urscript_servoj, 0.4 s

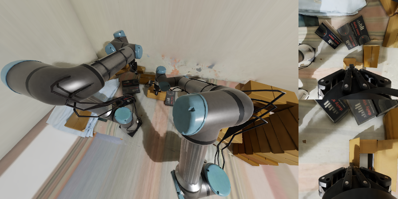R joints 133 -60 89 -123 -88 111, 398 257 78, 3 7 -100, 93 36 5, 0. L joints 104 -105 112 -101 -104 84, 367 468 277, 13 -23 -97, 94 35 4, 1. Camera -124 2 760, 50 33 -80, 55 -84 0
servoj([2.3144, -1.0434, 1.5557, -2.1532, -1.5343, 1.9458]) # right
rq_move(255) # right
servoj([1.8234, -1.8308, 1.9580, -1.7641, -1.8212, 1.4627]) # left
rq_move(253) # left

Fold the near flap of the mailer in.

servoj([2.3084, -1.0069, 1.5309, -2.1668, -1.5335, 1.9398]) # right
rq_move(254) # left
